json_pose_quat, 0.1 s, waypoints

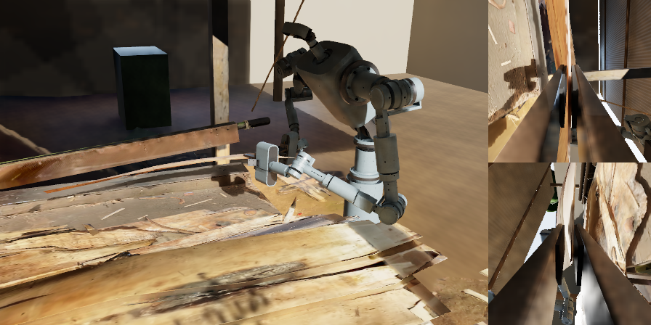R 165 -199 198, 79 61 9, 11 0 -99, 9. L 348 -60 255, 20 -98 -8, -9 -10 99, 4. Camera 1007 1670 906, -33 -88 -34, -94 35 0
{"right": {"position": [0.165, -0.199, 0.198], "rotation": [0.652, -0.614, 0.278, -0.348], "gripper": 0.009}, "left": {"position": [0.348, -0.060, 0.255], "rotation": [0.669, 0.735, 0.036, 0.105], "gripper": 0.004}}

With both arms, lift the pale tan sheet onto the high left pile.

{"right": {"position": [0.169, -0.181, 0.199], "rotation": [0.650, -0.610, 0.288, -0.351], "gripper": 0.000}, "left": {"position": [0.351, -0.040, 0.256], "rotation": [0.669, 0.736, 0.029, 0.096], "gripper": 0.000}}
